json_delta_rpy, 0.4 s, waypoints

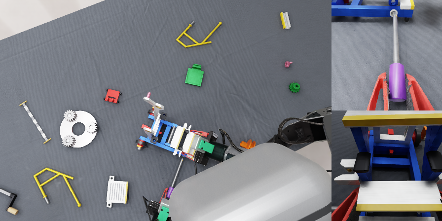R 265 -45 66, 66 55 -50, 67 -73 8, 72. L 140 91 24, 58 -64 -51, -74 -68 0, 16. Camera 217 68 923, 21 -10 -97, -44 -90 0

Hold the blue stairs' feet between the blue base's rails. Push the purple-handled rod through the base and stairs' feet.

{"right": {"position": {"x": -1.4, "y": 1.4, "z": -4.4}, "rotation": {"roll": 1.3, "pitch": 1.1, "yaw": 0.0}, "grip": 0.35}, "left": {"position": {"x": 2.1, "y": -0.1, "z": 0.4}, "rotation": {"roll": 0.1, "pitch": -0.1, "yaw": 0.1}, "grip": 0.00}}
